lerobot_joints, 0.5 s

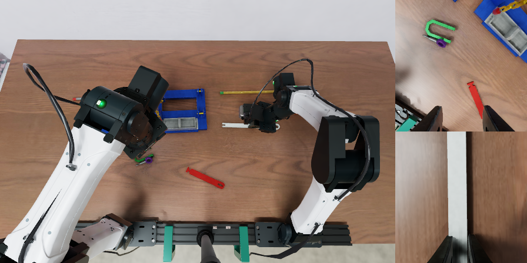R joints 2 119 75 -45 -26 -87, 368 -170 17, 2 43 -90, 100 -3 0, 13. L joints -26 83 90 -89 -5 -69, 237 155 246, 16 2 -99, 69 -72 9, 34. Camera 60 34 796, 34 -1 -94, 0 -100 1
{"right_j1.pos": 1.8, "right_j2.pos": 118.6, "right_j3.pos": 74.7, "right_j4.pos": -44.5, "right_j5.pos": -25.5, "right_j6.pos": -86.7, "right_grip.pos": 15, "left_j1.pos": -26.0, "left_j2.pos": 82.6, "left_j3.pos": 89.8, "left_j4.pos": -89.3, "left_j5.pos": -4.6, "left_j6.pos": -68.7, "left_grip.pos": 37}

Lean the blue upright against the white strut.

{"right_j1.pos": 1.8, "right_j2.pos": 118.6, "right_j3.pos": 74.7, "right_j4.pos": -44.5, "right_j5.pos": -25.5, "right_j6.pos": -86.7, "right_grip.pos": 0, "left_j1.pos": -8.7, "left_j2.pos": 92.5, "left_j3.pos": 91.9, "left_j4.pos": -89.0, "left_j5.pos": 3.1, "left_j6.pos": -70.9, "left_grip.pos": 37}
